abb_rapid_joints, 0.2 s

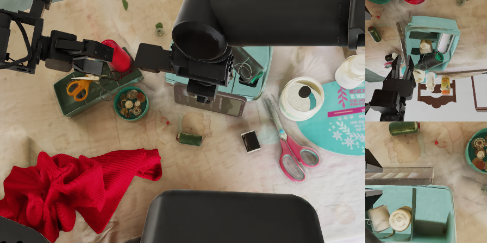R joints -100 -1 106 -89 -116 72 -19, 334 60 90, 0 0 -100, 98 -18 0, 24. L joints -68 77 -70 -88 138 80 -6, 350 245 199, -4 -87 -50, -2 -50 87, 102. Camera 138 -2 864, 15 14 -98, 8 -99 -13
T_ROB_R: MoveAbsJ [-100.3,-1.4,106.2,-88.7,-116.5,72.4,-19.3], vmax, fine, tool0;
T_ROB_R: g_MoveTo 24.4;
T_ROB_L: MoveAbsJ [-67.9,76.7,-70.1,-88.0,137.6,79.6,-6.3], vmax, fine, tool0;
T_ROB_L: g_MoveTo 102.3;

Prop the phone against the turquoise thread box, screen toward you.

T_ROB_R: MoveAbsJ [-102.3,-4.8,104.5,-92.3,-118.4,72.6,-19.9], vmax, fine, tool0;
T_ROB_R: g_MoveTo 35.2;
